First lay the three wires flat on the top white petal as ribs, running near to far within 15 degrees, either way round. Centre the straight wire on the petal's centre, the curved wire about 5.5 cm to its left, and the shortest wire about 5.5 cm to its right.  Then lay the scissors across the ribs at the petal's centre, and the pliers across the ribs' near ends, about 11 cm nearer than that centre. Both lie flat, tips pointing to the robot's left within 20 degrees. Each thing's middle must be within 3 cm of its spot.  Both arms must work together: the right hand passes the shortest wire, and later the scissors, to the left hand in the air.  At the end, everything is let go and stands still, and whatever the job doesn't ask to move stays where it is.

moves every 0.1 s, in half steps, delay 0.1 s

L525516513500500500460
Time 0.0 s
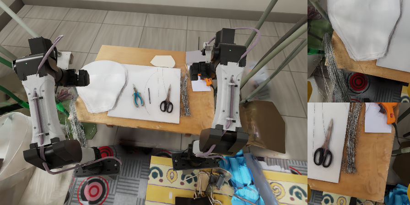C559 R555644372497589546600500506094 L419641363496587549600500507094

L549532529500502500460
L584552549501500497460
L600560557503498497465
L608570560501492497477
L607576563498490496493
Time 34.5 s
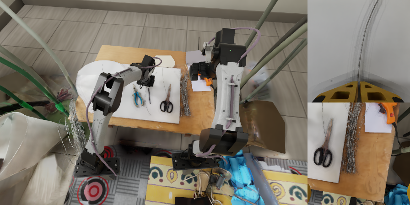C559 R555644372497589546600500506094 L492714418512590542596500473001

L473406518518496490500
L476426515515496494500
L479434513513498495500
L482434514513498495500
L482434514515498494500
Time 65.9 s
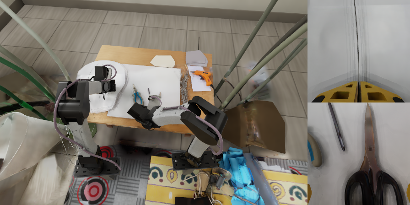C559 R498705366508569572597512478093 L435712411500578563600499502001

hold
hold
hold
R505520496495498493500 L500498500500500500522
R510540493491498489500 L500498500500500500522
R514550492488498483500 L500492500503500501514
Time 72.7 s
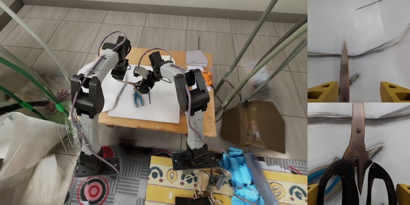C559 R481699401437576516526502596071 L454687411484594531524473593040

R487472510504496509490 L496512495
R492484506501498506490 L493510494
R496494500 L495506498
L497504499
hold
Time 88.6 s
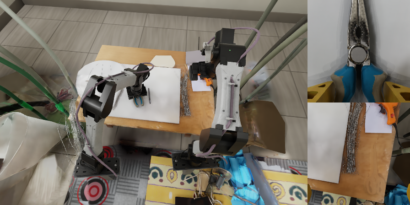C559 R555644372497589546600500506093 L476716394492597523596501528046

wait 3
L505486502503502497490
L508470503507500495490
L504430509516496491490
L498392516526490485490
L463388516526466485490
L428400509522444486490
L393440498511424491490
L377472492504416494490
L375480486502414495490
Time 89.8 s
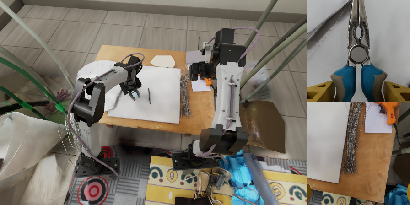C559 R555644372497589546600500506093 L467703397492595530585490552046

L377476487507412495490
L379472486507412497490
L379470486507412497490
L380468488508412499490
L380466494510412498490
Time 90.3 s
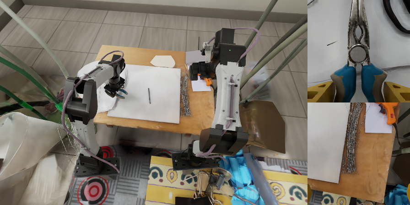C559 R555644372497589546600500506093 L443704394481597518545492589046

L395480499507422501490
L409500502501430502490
L444526496493454505490
L469542494489474505490
L486530493492488506490
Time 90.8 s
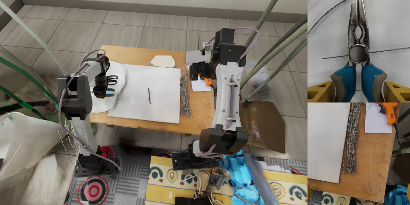C559 R555644372497589546600500506093 L426707393477597505503495600046

L490516496493494505490
L491506499496496506490
L491504499498498505490
L489500500498498505490
L491496499501498506490
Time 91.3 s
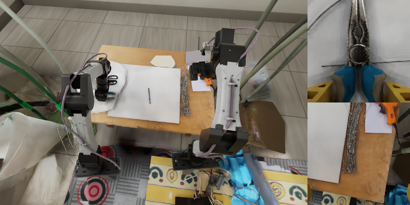C559 R555644372497589546600500506093 L426712391477597499500501600046

L489496500501498506490
L489496500501498506490
L491494499501498506490
L489494500501498506490
L489496500501498506490
L491496499
L494496501
L496496500
L498496501
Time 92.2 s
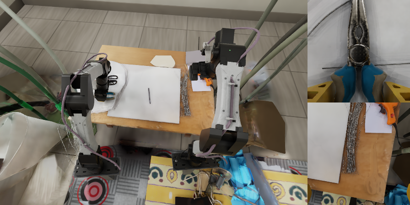C559 R555644372497589546600500506093 L424712391475597499499501600046

hold
hold
hold
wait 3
L500498500499500498520
L500498500499500498520
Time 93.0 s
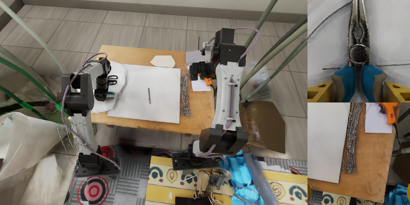C559 R555644372497589546600500506093 L424712391474597499499501600047

L500500500500500500518
L501502497
L500490500504500498500
L501476502506500499500
L501438508519500498500
L499398513530500498500
L498362512541500500500
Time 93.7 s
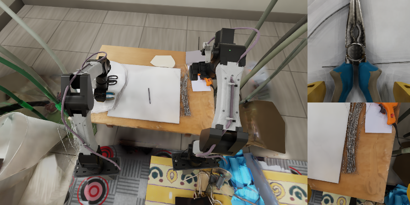C559 R555644372497589546600500506093 L424708393474597502499498600065

L498350505545500498500
L497358497543500499500
L493368490539500499500
L495400487528500499500
L495426489522500500500
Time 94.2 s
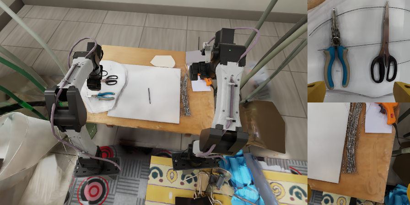C559 R555644372497589546600500506093 L424680395475592530498468595065

L499458492513502499500
L498474496508502499500
L498482496
L498484496
L501484497
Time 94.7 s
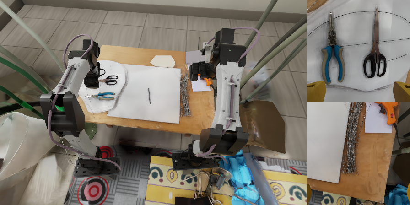C559 R555644372497589546600500506093 L423674394475590535498464593065

L501484497
L501486497
L501492497
hold
L504504500
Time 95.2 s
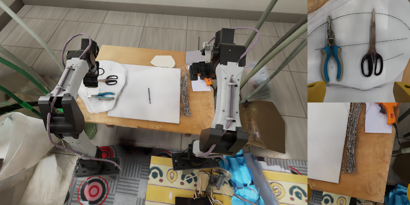C559 R555644372497589546600500506093 L423672393475589537498461592065

L504506500
L502506499
L502504499
L502504499
L500504500
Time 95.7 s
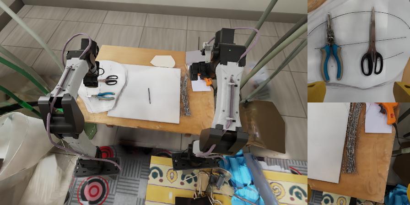C559 R555644372497589546600500506093 L423672393475589537499461592065

L500504500
L500504500
L499504498
L499504498
L499504498
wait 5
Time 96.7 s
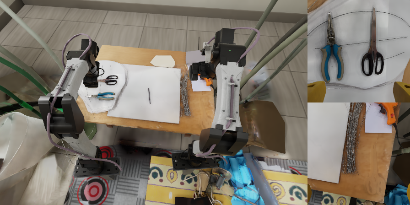C559 R555644372497589546600500506093 L423672393475590537499461592065

hold
hold
hold
hold
hold
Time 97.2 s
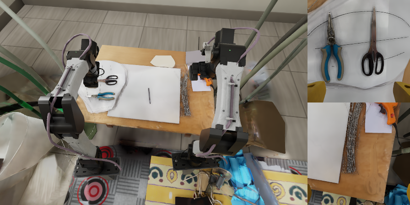C559 R555644372497589546600500506093 L423672393475590537499461592065

hold
hold
hold
hold
hold
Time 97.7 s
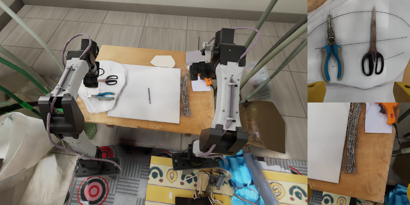C559 R555644372497589546600500506093 L423672393475590537499461592065

done
